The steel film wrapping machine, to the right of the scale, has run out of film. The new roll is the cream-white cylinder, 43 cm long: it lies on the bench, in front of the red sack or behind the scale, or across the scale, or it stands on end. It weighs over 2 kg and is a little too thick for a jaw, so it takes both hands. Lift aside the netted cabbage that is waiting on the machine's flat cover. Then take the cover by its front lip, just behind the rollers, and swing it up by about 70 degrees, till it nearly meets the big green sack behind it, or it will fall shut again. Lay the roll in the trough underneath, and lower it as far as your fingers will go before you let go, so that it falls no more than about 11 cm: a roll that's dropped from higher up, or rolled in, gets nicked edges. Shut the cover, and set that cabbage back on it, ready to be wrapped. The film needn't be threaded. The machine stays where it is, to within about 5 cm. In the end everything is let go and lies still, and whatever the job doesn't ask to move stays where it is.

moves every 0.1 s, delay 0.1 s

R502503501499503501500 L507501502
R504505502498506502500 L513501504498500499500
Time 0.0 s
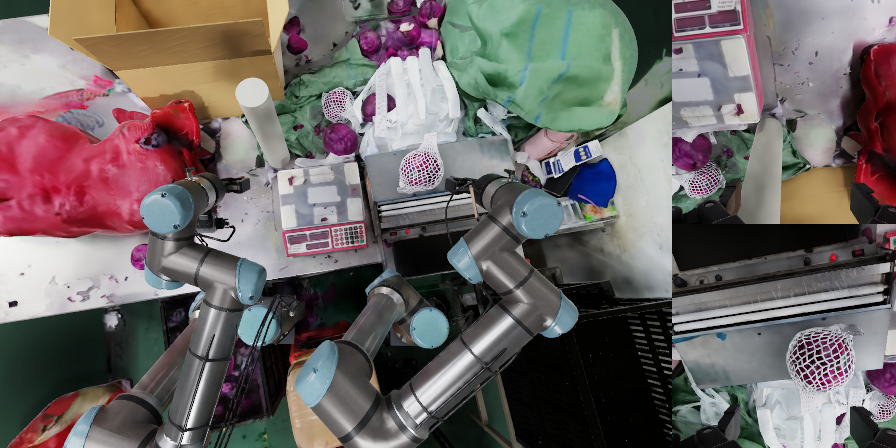C578 R587698322502586551400502501087 L432702323500587549400500499088

R509512504496514504500 L531503509497500498500
R513518506494521506500 L545505514495501497500
R518525508491529508500 L565506520493501495500
R522531510489536510500 L580508524491501494500
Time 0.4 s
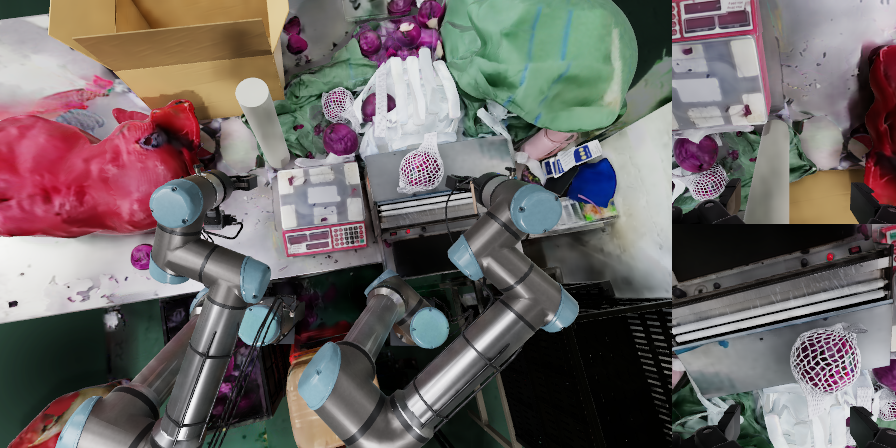C578 R588700322504588548401499511087 L438703325501588547400502499088

R525535511487541512500 L591509528490501494500
R526538512486544513500 L598510529489502493500
R527538512486545513460 L602510530489502493500
R528538513486546513460 L604511530488502493500
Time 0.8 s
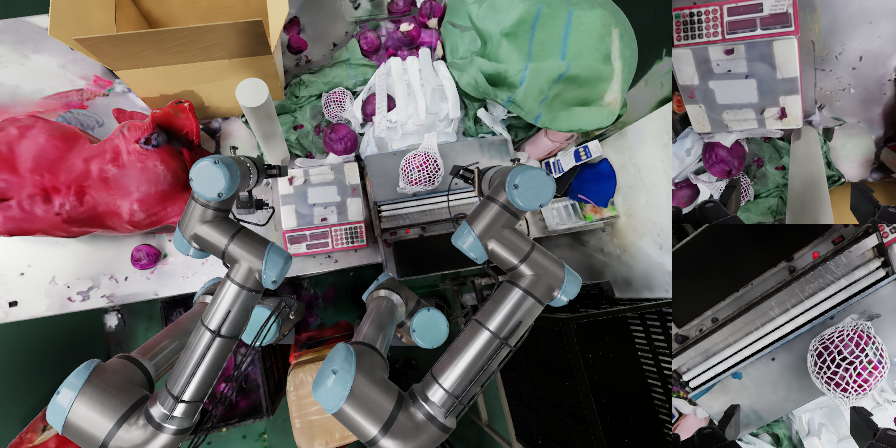C578 R594708325509593536410492542087 L458705331506592540400507500088

R528538513485546513460 L604511530488502493500
R528539512485547513490 L605510531488502493500
R527539512485547513460 L605510531488501493478
R527539512485547513467 L605510531489501493478
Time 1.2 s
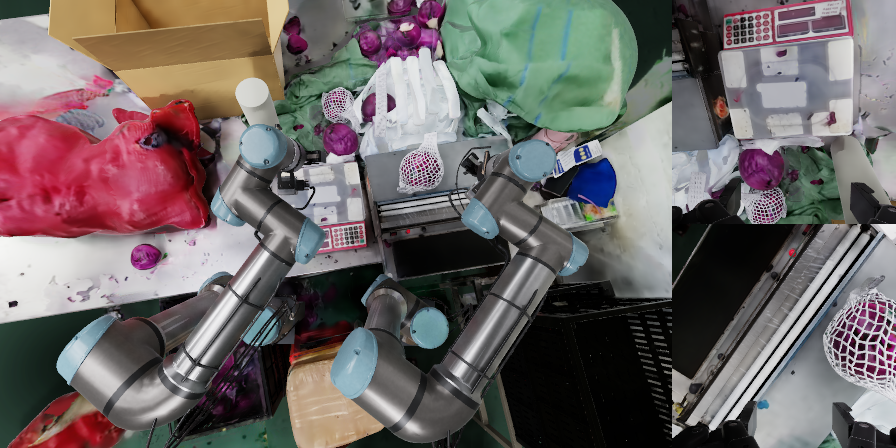C578 R601717328509597521433490574056 L483708339512595530401513501088

R525540512486544512483 L605511531489501493478
R523542512487540511484 L605511531489502493490
R519545511489533509486 L605511531489502493494
R515548510492526507494 L605511531488502493500
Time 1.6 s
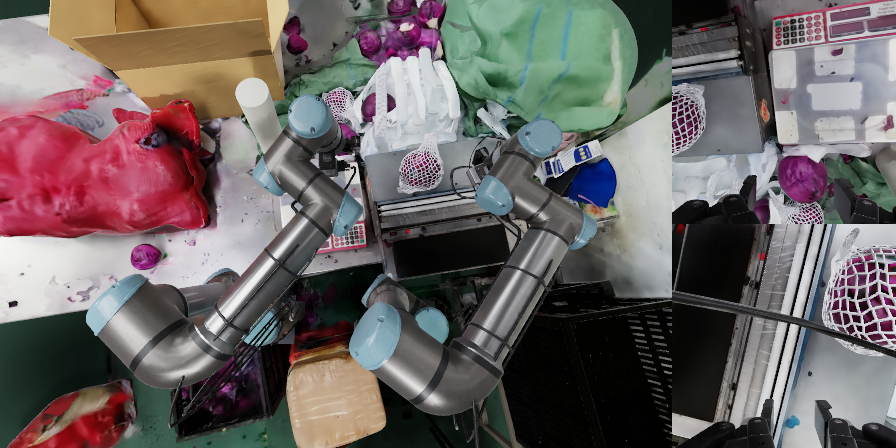C578 R606727331504600507465495594034 L507710347518596521402519500066

R510552509494517504500 L605511531488502493500
R506555508497510502500 L605511531488502493500
R503554507498506501500 L603512530489501493500
R501551506 L601513529489501493500
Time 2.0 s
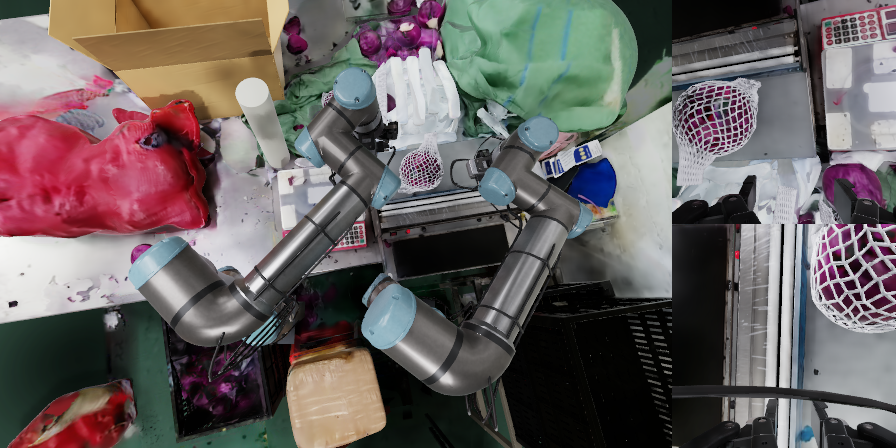C578 R609739333501600501482499598031 L532713355524596511403524500066

R500541504 L595518527491501494500
R499533503 L589522526492501495500
R499522502 L579528523494501496500
R499514501 L571534521496501498500
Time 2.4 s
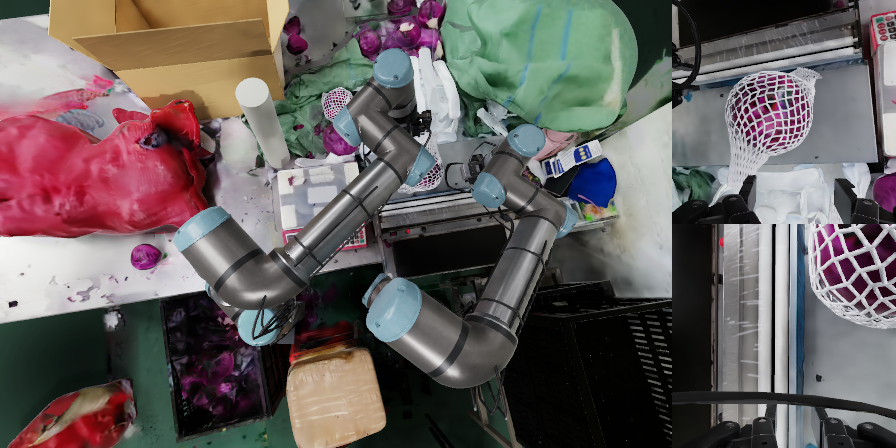C578 R609749334500600500484500599031 L555717362529596503404529498066

R500508501 L561535517
R500504500 L553534515
R500502500 L541529511
L532523509
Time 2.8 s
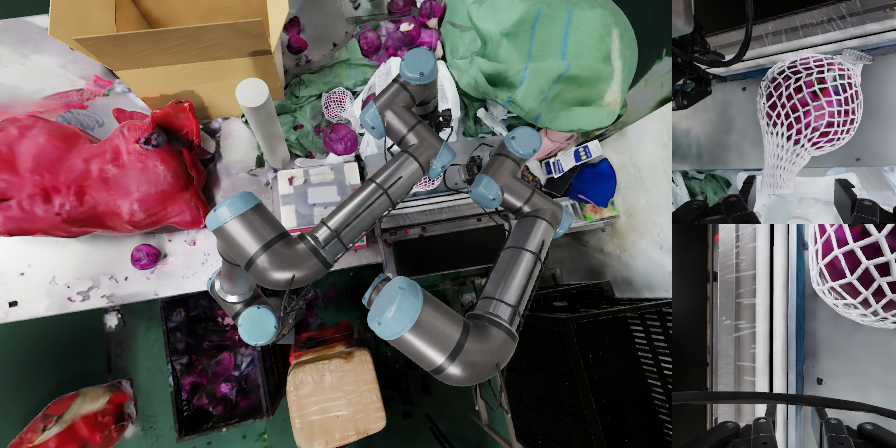C578 R609752335500600500484500599031 L570725366530595501405530498066

L521515506
L513509504
L507505502
L504502501
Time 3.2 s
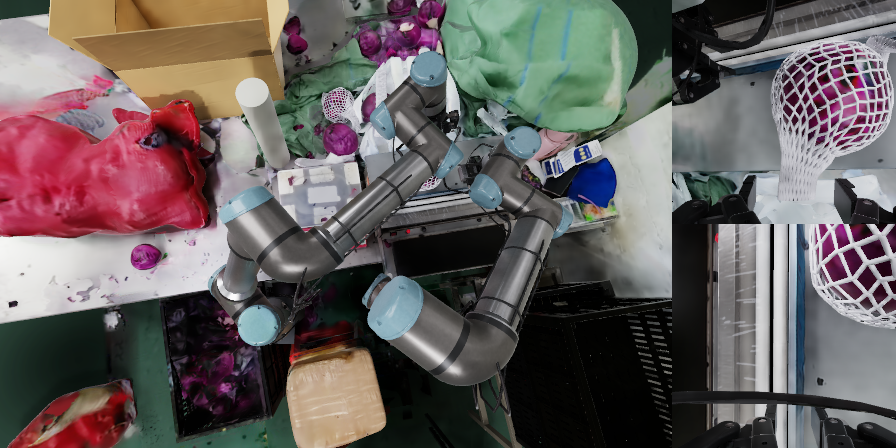C578 R609752335500600500484500599031 L576729368530595500405530498066

L502501500
hold
hold
hold
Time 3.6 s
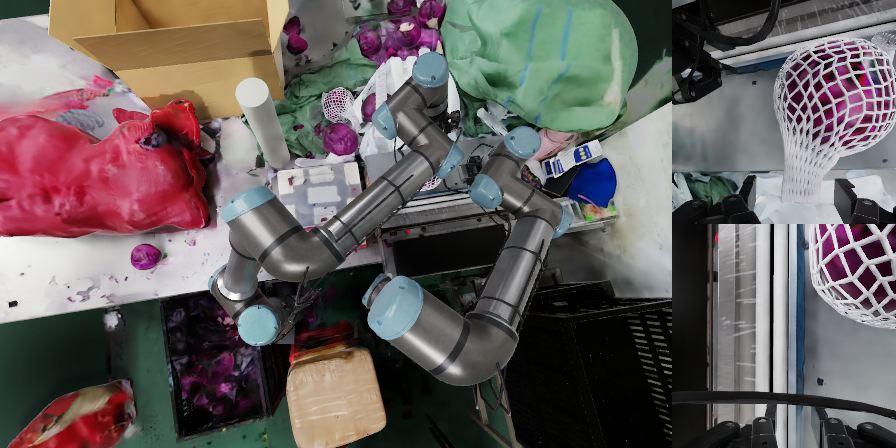C578 R609752335500600500484500599031 L577730368530595500405530498066

hold
R500502501 L499502500
R500504501 L500505501500501500500
R501509502 L501512501500502500500
R501513503 L502518502500503500500
R501518503 L503526502500503500500
R501521503 L503532502
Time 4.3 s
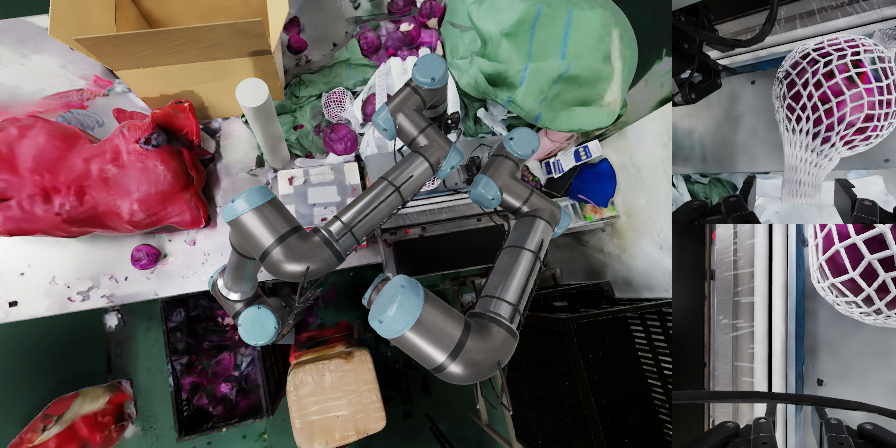C578 R609754335500600500484500599031 L578732368531595500405531499066

R501521502 L502533502
R500519501 L502532501
R500515501 L501526501
R500512500 L501521500
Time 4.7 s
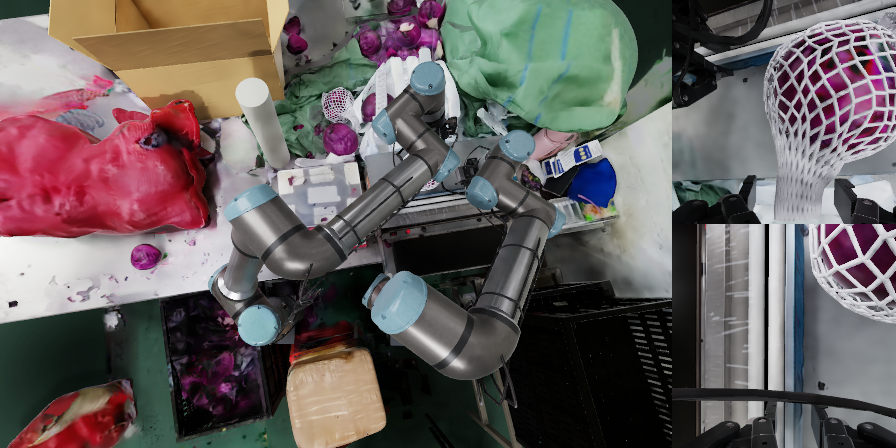C578 R610758335500600500484500599031 L578739369531595500405531501066

R500508500500500500469 L500515500499501500460
R500505500500500500469 L500510500499501500460
R500503500500500500469 L500506500500501500460
L500504500
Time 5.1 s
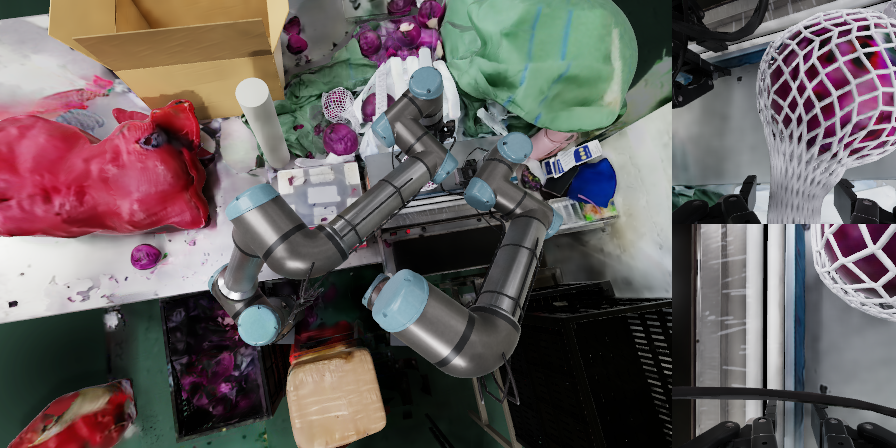C578 R610761336500600500484500599027 L579743369531595500405531501058

R500501500500500500476 L499502501500500500460
R499498499501500500486 L499502501500500500464
R499495496501500501486 L500501500500500500468
R499495496500499501486 L500501500500500500472
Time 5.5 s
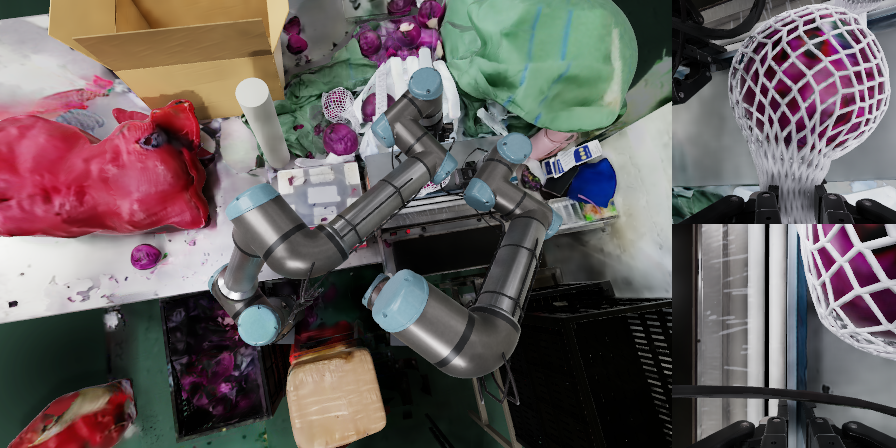C578 R610761335501600500484500599014 L578743369531595500405531502028

R499496496 L500501500500500500474
R499497496 L500501500500500500474
R499498497 L500500500500500500474
R499498497
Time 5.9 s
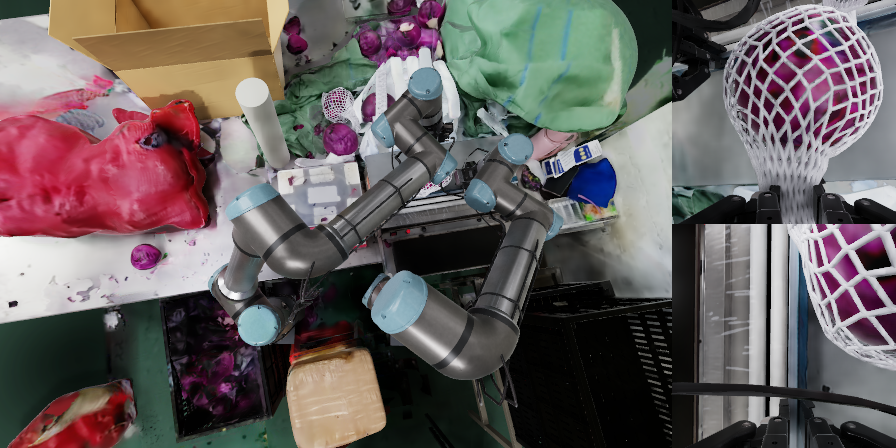C578 R610760335500600501483499599012 L578743369531595500405531502026

R500498497
R500498497
R500498497
R500499497
R500499497
R500499497
R500499497
R500499497
R500499497
R501499497 L499496498500500501490
R501499497 L499492497500500503490
R501499497 L498482494500500506490
R501499497 L497472491500500509490
R501499497 L496460488500500513490
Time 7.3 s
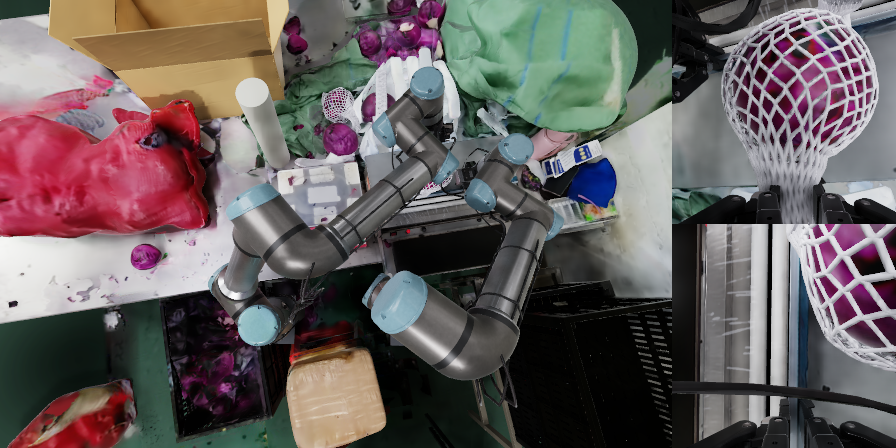C578 R609760335500600500483499599011 L578742368528596499404528502026

R501499497 L495451485501500516490
R501499497 L493445483501499518490
R501499497 L491442481501499518490
R501499497 L480446479501497517490
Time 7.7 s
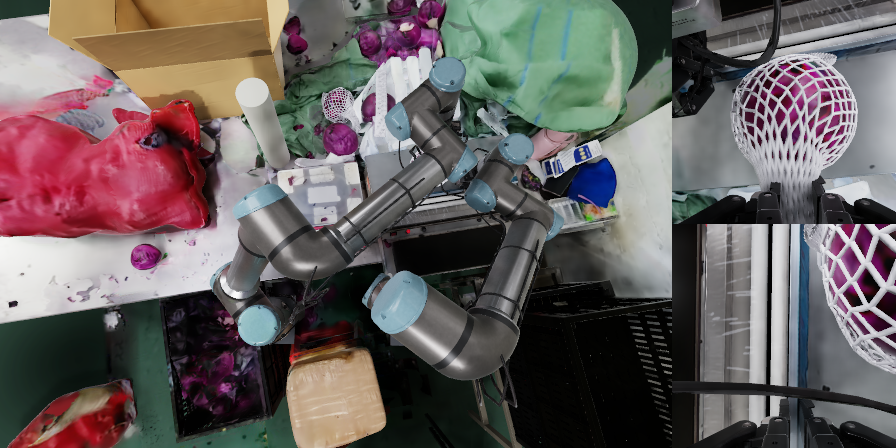C578 R609760335500600501483499599011 L577732365516599499401516501026

R501499497 L470451477501496515490
R501499497 L452461474500492511490
R501499497 L437469472500489508490
R501499497 L422476470501486504490
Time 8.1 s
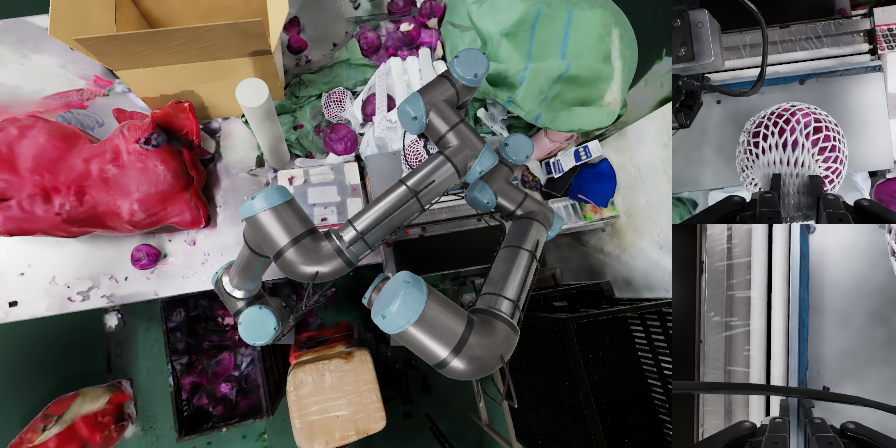C578 R609760335500600501483499599011 L570721359503600499400503498026

R501499497 L410485468501483502490
R501499497 L403490468501482501490
R501499497 L399492467501481500490
R501499497 L398494467501481500490
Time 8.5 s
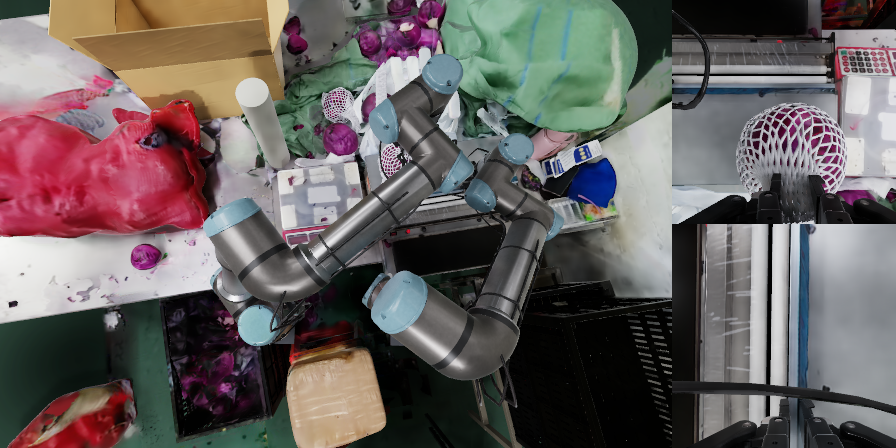C578 R609760335500600501483499599011 L550717352500600499401499485026

R501499497 L397495466501481500490
R501495498497501499490 L397495466501481500490
R501491499495501499490 L397495466501480499490
R500481501489501498490 L397495466501480499490
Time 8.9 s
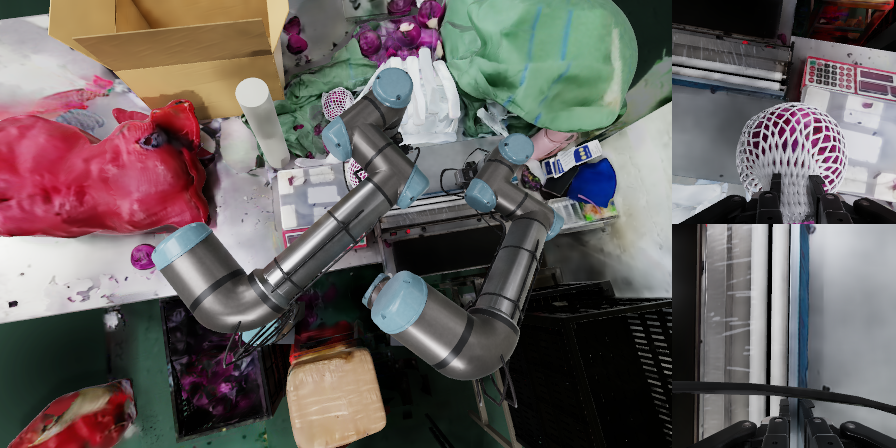C578 R609760335500600500483500599011 L526716343499600499405499470026

R500473503484501497490 L397495466501480499490
R499464507479500496490 L398498466500481499490
R498457510476500496490 L399500466500482499490
R498454514475500496490 L400508465500485500490
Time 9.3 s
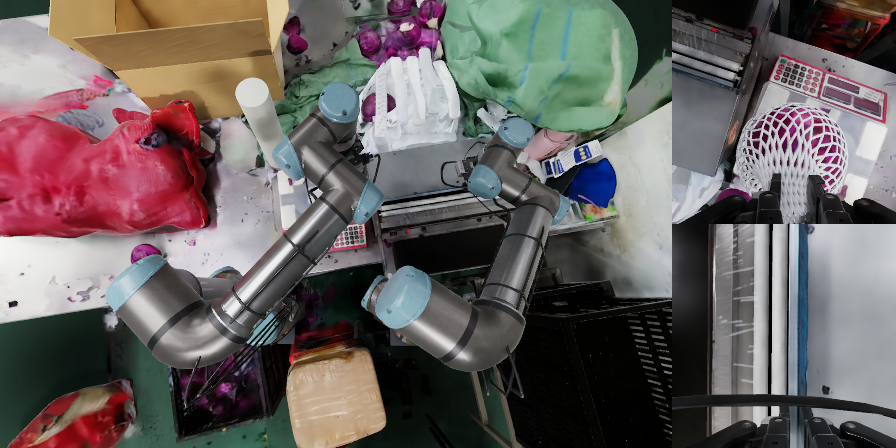C578 R609754336502599489484511598011 L501716335500600499411499455026

R497452517475500496490 L402514464500488500490
R496452521478500496490 L404524463501492500490
R496453525480500496490 L407532462501495500490
R495454528483500497491 L408538462501497500490
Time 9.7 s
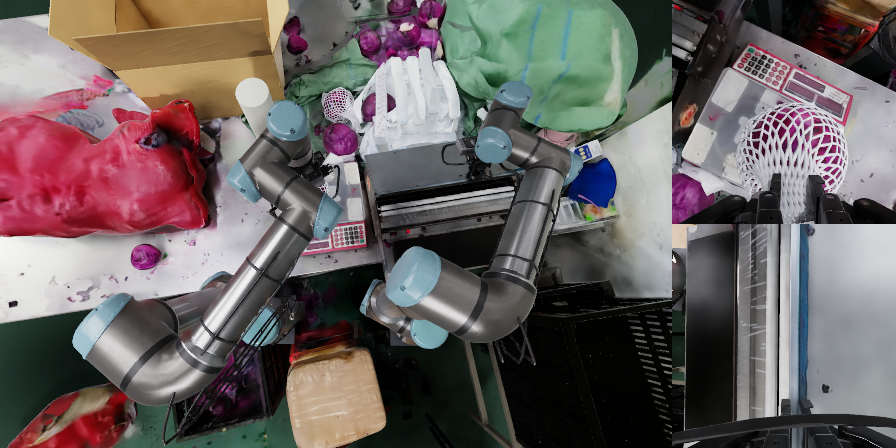C578 R609744340505595469485532594009 L477719326500600499416499445026

R495456531485500497491 L410542462
R494459535487500498492 L410544462
R493462536489500498500 L410545462
R493465539491500498500 L411546462
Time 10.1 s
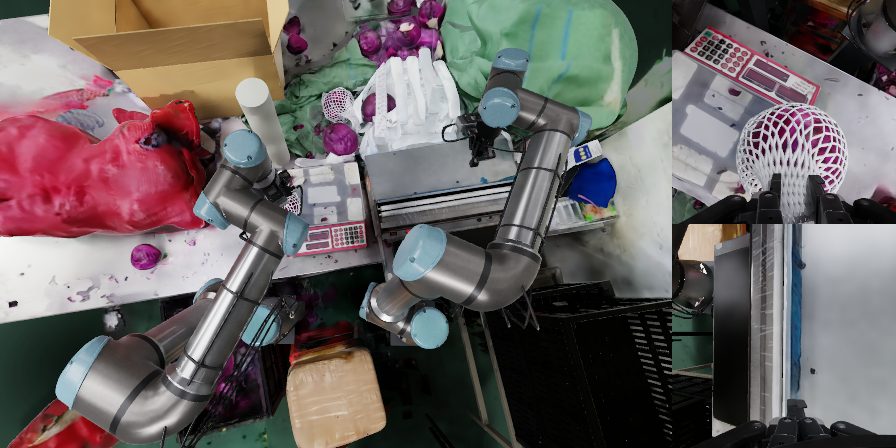C578 R607733347507590457486544589000 L455729317499600499417499444026

R492468541493500499500 L411546462
R500500500500500500500 L500500500
R500500500500500500500 L500500500
R501505492 L516491507
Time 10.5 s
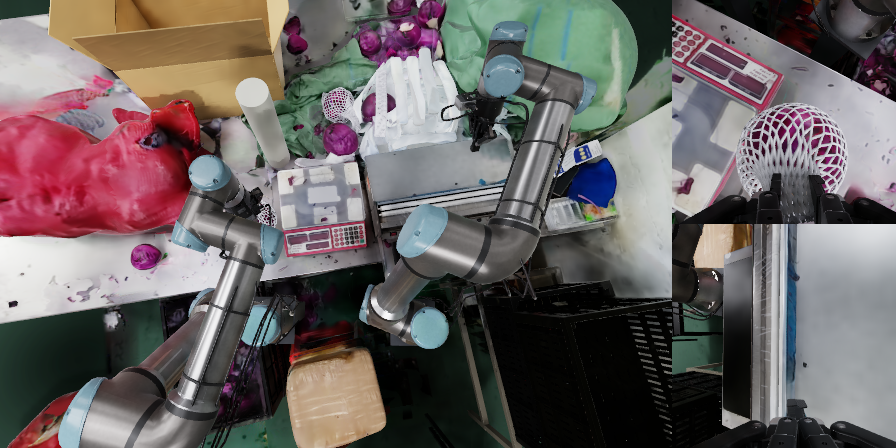C578 R606727355508587452486549586000 L438738310499600499417499444026

R501502495 L510494504
R500499498 L504497502
R500498499 L502498501
R500498499 L501498501
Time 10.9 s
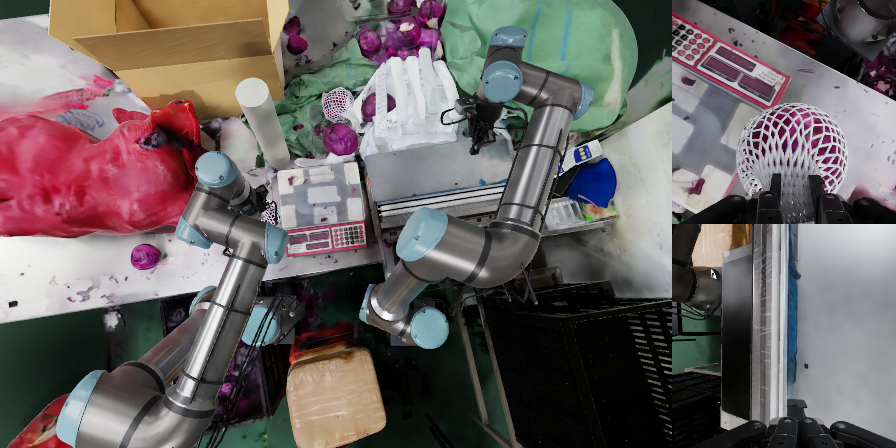C578 R606729353508587452486549586000 L441736311499600499417499444026

R500498499 L500498501
R500498499
hold
hold
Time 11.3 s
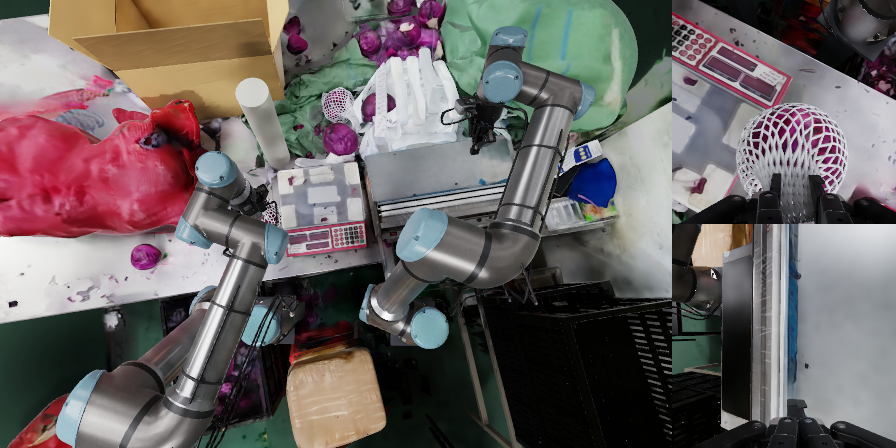C578 R606728353508588452486548586000 L442736311500600499417499444026

hold
hold
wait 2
R501502498502500500531 L496503498
R501505496504500501531 L492506496
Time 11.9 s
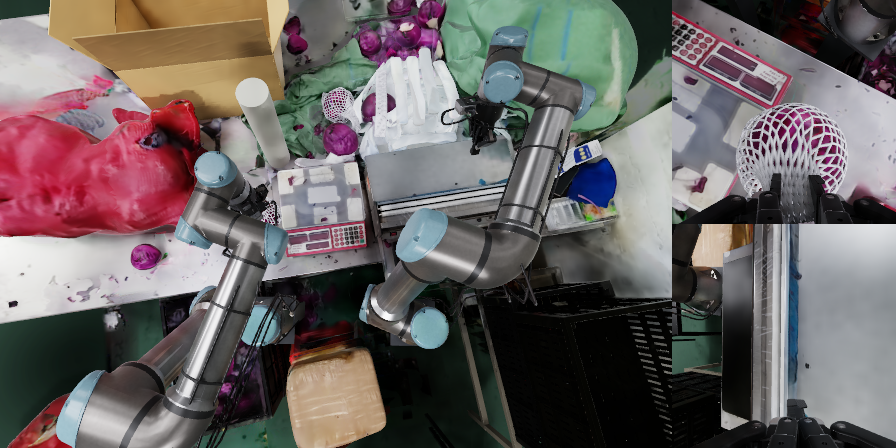C578 R606728353508588452486548586000 L442736311500600500417500444026

R503510491509500501531 L482512492
R504515486513500502531 L472518488
R505521480519500503524 L460525483
R506527474524500504508 L451531479
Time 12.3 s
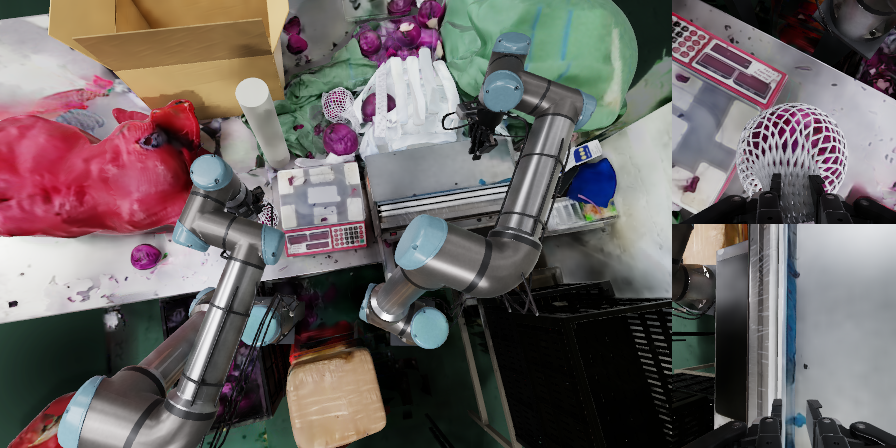C578 R607730351507590458486543589027 L438738310500600500417500444026

R507531470528500504500 L449537478
R507534468530500504500 L449541478
R507536469529499504500 L457546481
R506538471526499503500 L464550485
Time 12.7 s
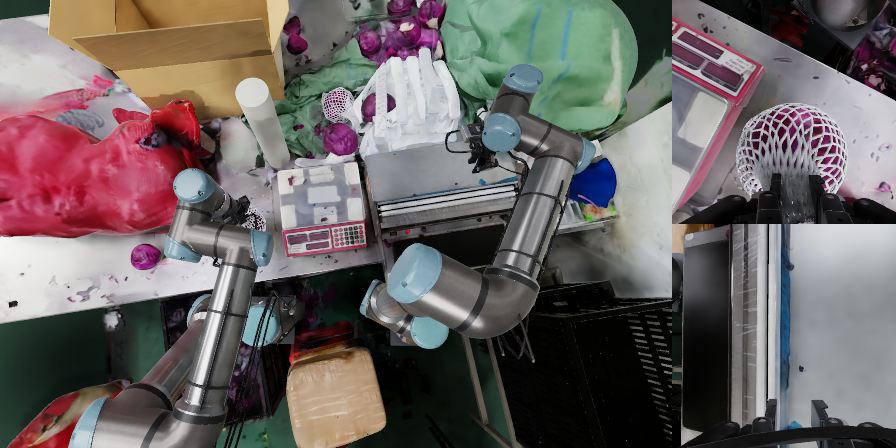C578 R608737344503597478485522596031 L426746305500600500417500444026

R505539475521499502500 L474552489
R504540479515500502500 L482552492
R503537484510500501500 L489548495
R502534488506500501500 L493544497
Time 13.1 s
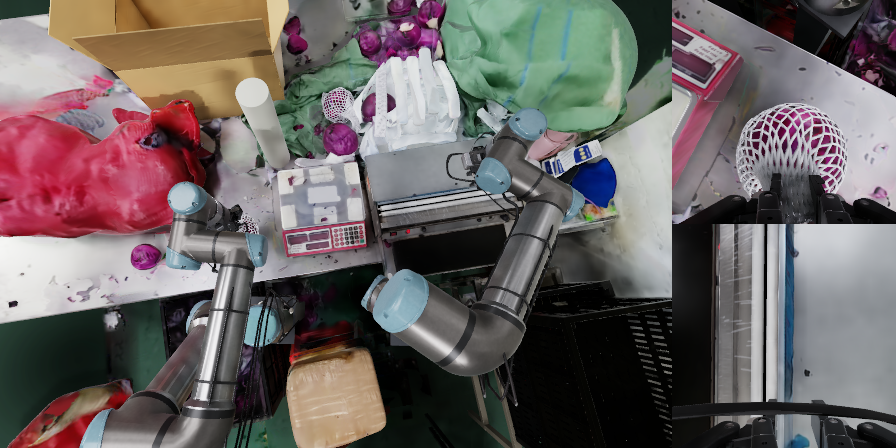C578 R610746338500600496484504599031 L419758302500600500417500444026

R502527492503500500500 L496536498
R501522495 L498529498
R501514497 L499521498
R501509498 L499516498
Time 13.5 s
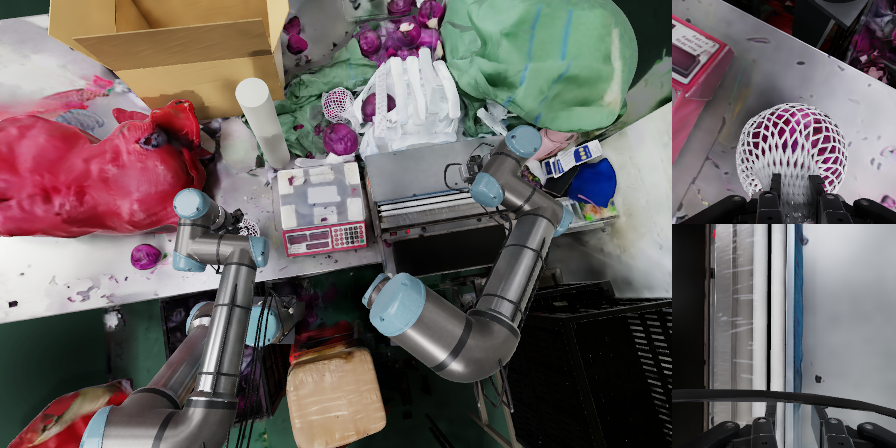C578 R610753335500600500484500599031 L418766302500600500417500444026

R501505499 L500510499
R501502500 L500507499
L500504499
L500503499
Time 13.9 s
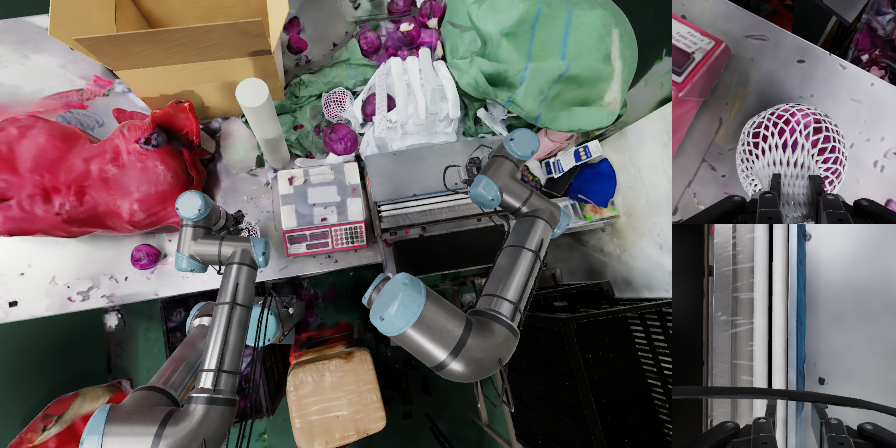C578 R610755335500600500484500599031 L417769302500600500417500444026

L500502499
L500502499
hold
hold
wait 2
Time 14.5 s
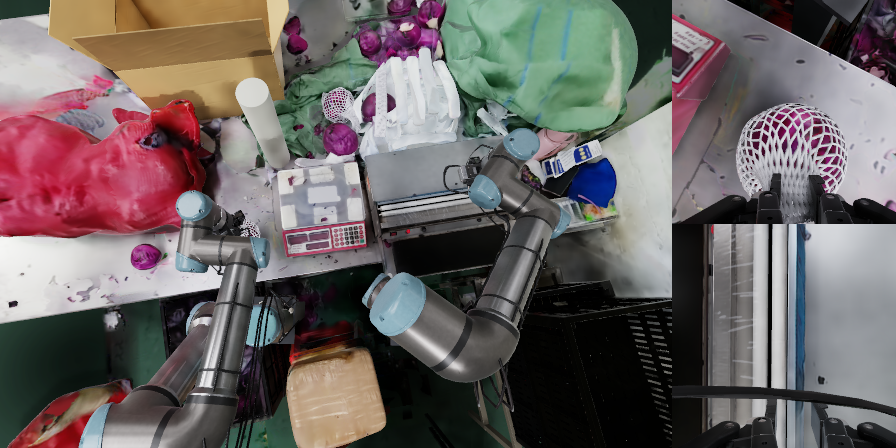C578 R610755335500600500484500599031 L417770302500600500417499444026

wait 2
R499501500
R499503500
R499506500
R499509500
R499513500
R499515500
R499516500
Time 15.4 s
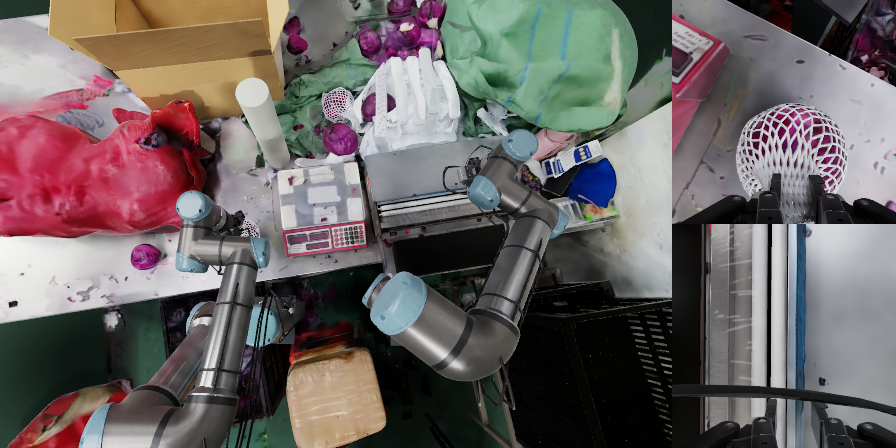C578 R610757335500600500484500599031 L417770302500600500417499444026

R499515500
R499513500
R499510500
R499507500500500501469
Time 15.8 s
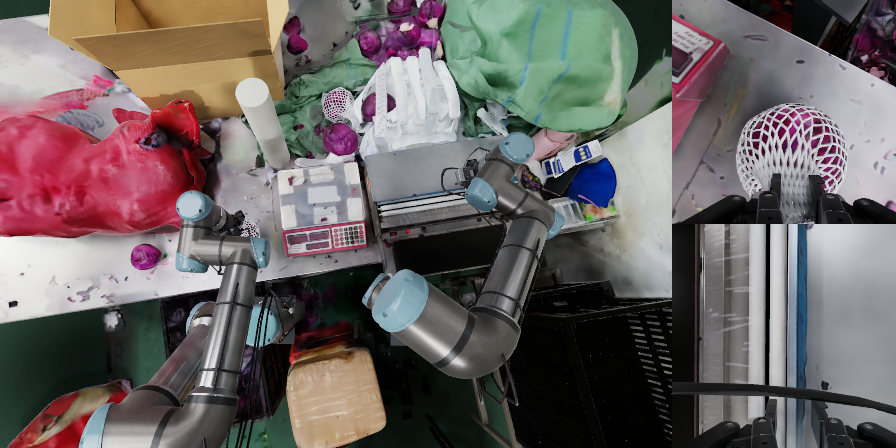C578 R610760335500600500484500599031 L417770302500600500417499444026

R499505500500500501469
R499503500500500500469
R499502500
R500501499500500500476
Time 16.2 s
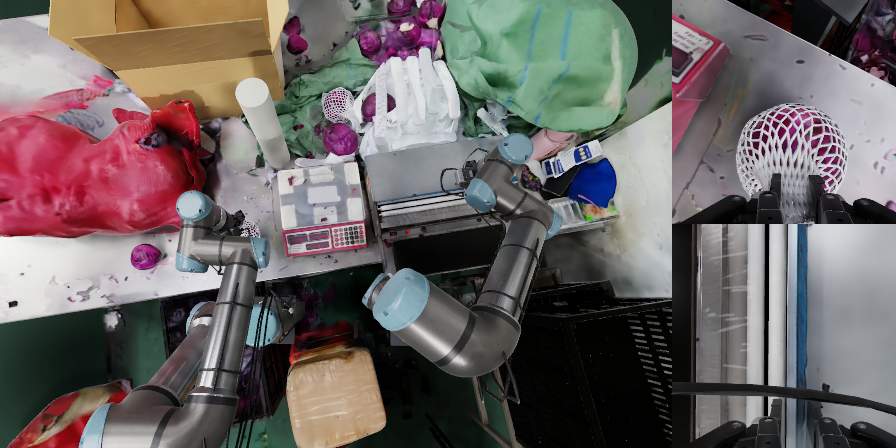C578 R610761335500600500484500599019 L417770302500600500417499444026

R500501499500500500485
R499499498500500500485
R499499498500500500485
R499499498
R499499498
R499499498
R499499498
R499500498
R499500498
R499500498
R499500498
R499500498
R498497498497500500490
R498495498495500500490
R498485500489500499490
R497476502484500498490
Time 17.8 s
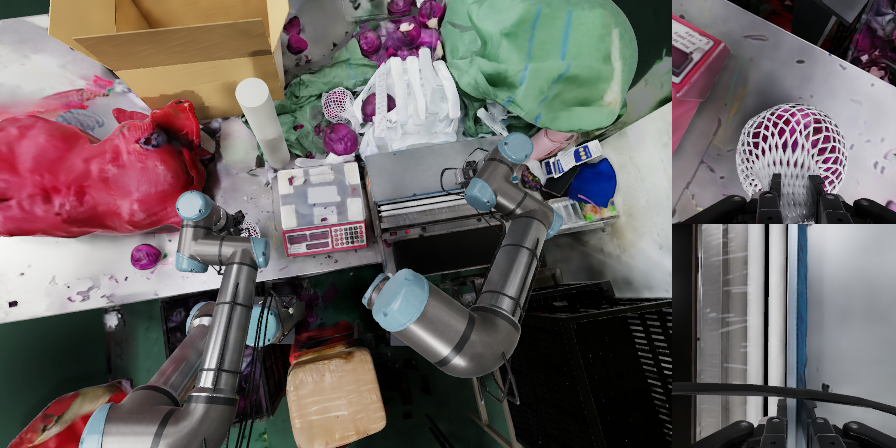C578 R610760335500600499484501599015 L417770302500600500417499444026

R497467506479500497490
R496459510476500497490
R495455514475500496490
R495453518475501496490
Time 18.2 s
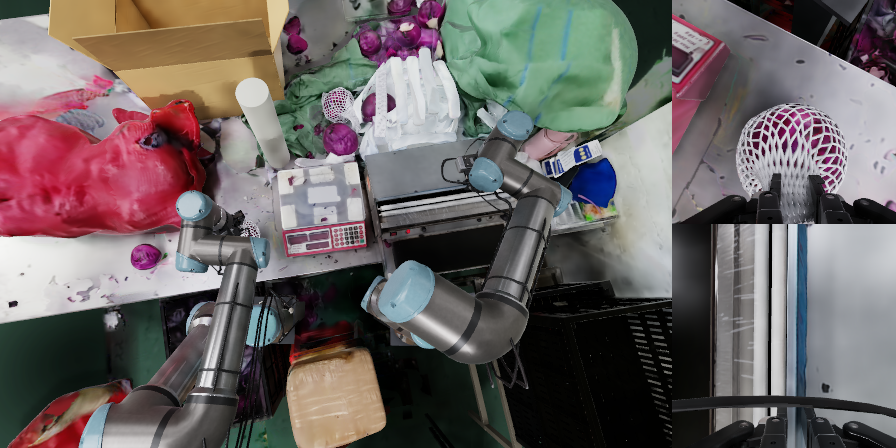C578 R610754337503599484484516597015 L417770302500600500417499444026

R494453522477501496490
R494454525480500497490
R493456529483500497490
R493458532485500498490
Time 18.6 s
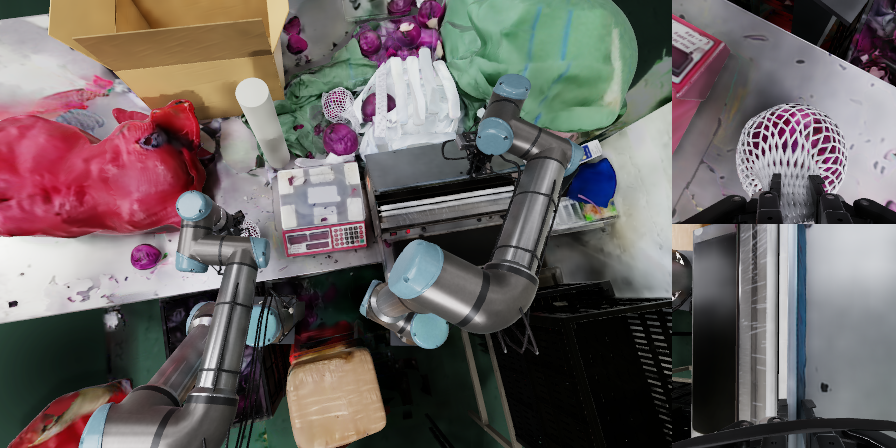C578 R609742341505593465485536592013 L417770302500600500417499444026

R492461535488500498490
R492463538489500498490
R492467541492500499490
R491470543493500499490
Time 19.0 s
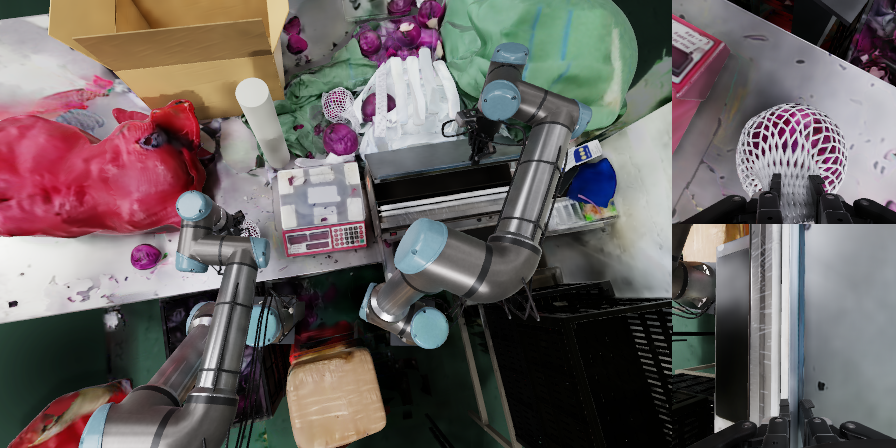C578 R608733349507589455486546588011 L417770302500600500417499444026

R491474545495500499490
R491477547497500500490
R491481546
R491485545498500500491
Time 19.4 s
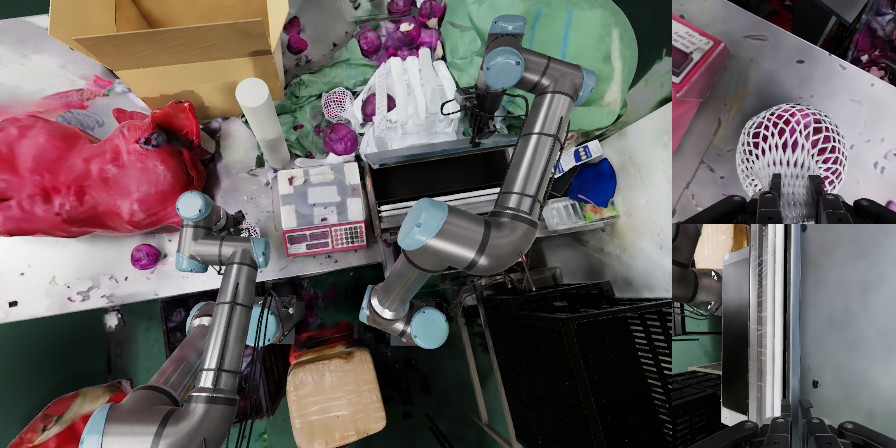C578 R606725360508587450487550585009 L417770302500600500417499444026

R500500500500500500491
R500500500
R501503492
R501503492
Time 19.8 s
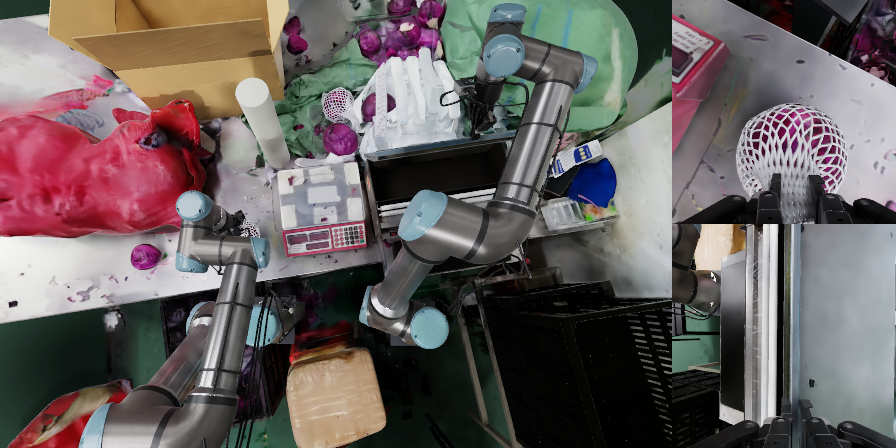C578 R605724363508586450487550585008 L417770302500600500417499444026

R500502495
R500501497
hold
hold
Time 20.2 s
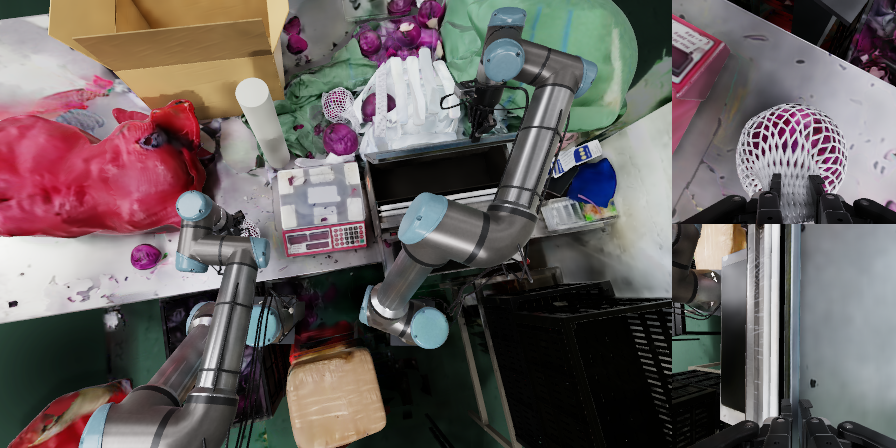C578 R605725362508586450487550585009 L417770302500600500417499444026

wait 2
R499499503
R499497506
R498496509
R498495512
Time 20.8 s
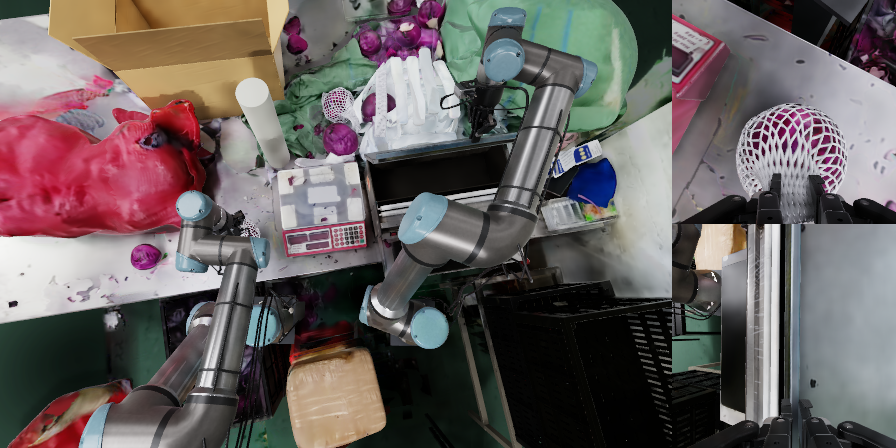C578 R605724362508586450486550585009 L417770302500600500417499444026

R497495513499500500492
R497495512
R497495512
R498496509
